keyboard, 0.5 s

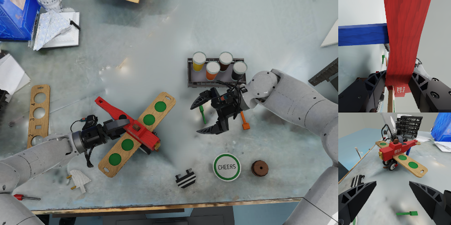R 102 892 303, -77 61 -18, -22 0 97, 82. L -141 926 295, 93 -1 37, 0 -100 0, 46. Camera 1026, 0 94 34, 100 0 0

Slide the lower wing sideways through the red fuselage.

L> d1 f6 x46
